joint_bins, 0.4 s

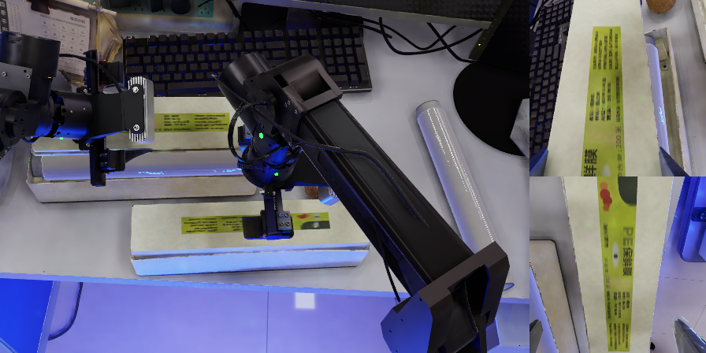R joints 30 124 124 -85 -2 118, 371 -77 140, 3 8 -100, -100 -2 -3, 85. L joints -14 115 95 -28 37 71, 484 76 156, 33 -72 -61, -89 -3 -45, 70. Camera 9 -11 848, 49 -10 -87, -5 -100 8

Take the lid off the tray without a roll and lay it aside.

128 129 129 128 128 128 255 141 157 166 84 158 128 84
